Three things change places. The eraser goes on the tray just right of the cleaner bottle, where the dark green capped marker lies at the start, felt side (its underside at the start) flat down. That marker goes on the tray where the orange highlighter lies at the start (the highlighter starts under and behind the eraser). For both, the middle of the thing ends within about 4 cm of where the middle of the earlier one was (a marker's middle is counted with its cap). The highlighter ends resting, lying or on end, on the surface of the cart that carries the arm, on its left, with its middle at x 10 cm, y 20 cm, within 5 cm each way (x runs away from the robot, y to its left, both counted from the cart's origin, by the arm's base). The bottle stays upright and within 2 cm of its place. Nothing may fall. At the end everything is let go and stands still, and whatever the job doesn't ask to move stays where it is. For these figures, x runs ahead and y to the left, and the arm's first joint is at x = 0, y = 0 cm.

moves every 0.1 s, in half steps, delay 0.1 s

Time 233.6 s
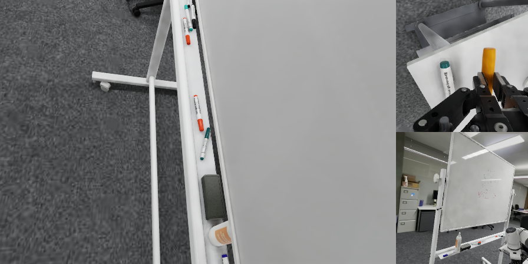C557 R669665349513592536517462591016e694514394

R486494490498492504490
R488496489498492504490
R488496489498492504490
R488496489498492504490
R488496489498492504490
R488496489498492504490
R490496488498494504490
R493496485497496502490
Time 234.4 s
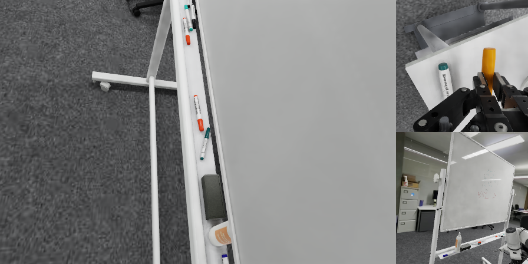C557 R668665350511592537516461591016e694514394

R494496487
R495498489
R496498490
R497500492
R497500492
R497500492
R497500492
R497500492
R497500492
R497500492
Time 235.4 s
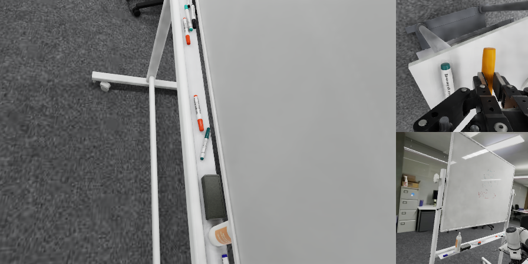C557 R668665349510592537515462591016e694514394

R498500494
hold
hold
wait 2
R502528511
R506556520
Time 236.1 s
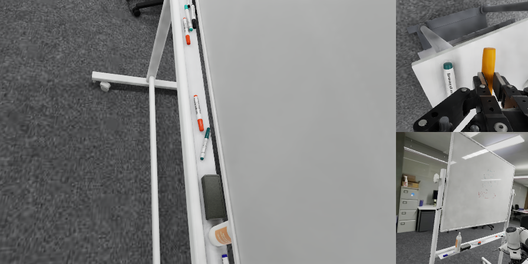C557 R668664348510593536515463592016e694514394

R508564528
R512568530
R512558523504502495490
R510546515504502495490
R506534510504504495490
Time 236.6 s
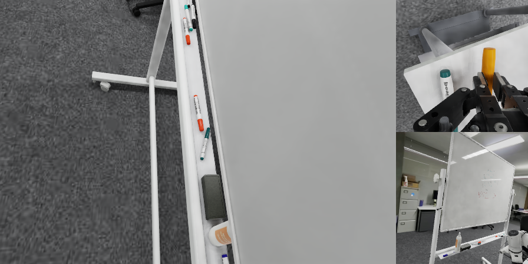C557 R668671351507594534514465593016e691514391

R505526508504504495490
R503520508505504497490
R502518506
R502518506502504496515
R503518505502504496515
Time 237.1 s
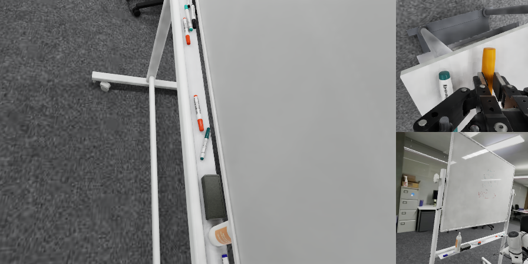C557 R668673351507593535514464592016e689514389

R503518505502504496515
R503518505502504496506
R503518505504504495500
R504518507504504495500
R503518505
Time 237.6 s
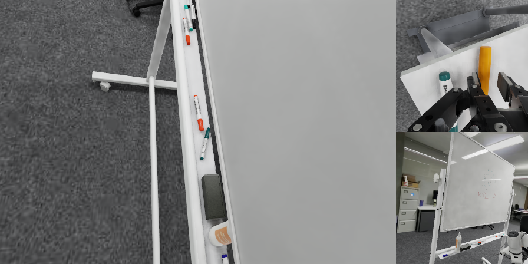C557 R668673352508593535515464592030e689514388

R504516502
R503514501
R503512501
R502512499
R499490491
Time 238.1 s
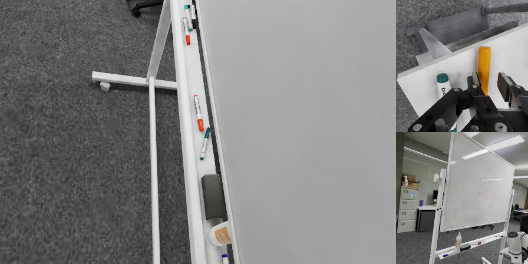C557 R668674352509593536515464592030e688514388

R498468482
R505452466499498498500
R513438454496494500500
R530444446489490502500
R542454447488488503500
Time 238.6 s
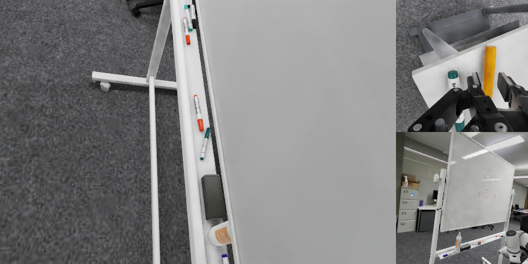C557 R667670347508593535515464592030e689514388

R548468456488486503500
R538476474491490501500
R533482477491494501500
R528486477491496501500
R528488477491496501500
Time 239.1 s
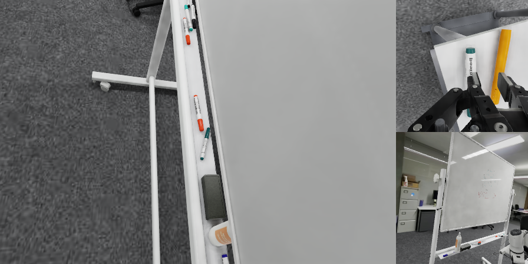C557 R672667340503595530509470595030e694514392

R528488477491496501500
R528488480491498501500
R528488480494498502500
R526488481494500502500
R524488482494500502500
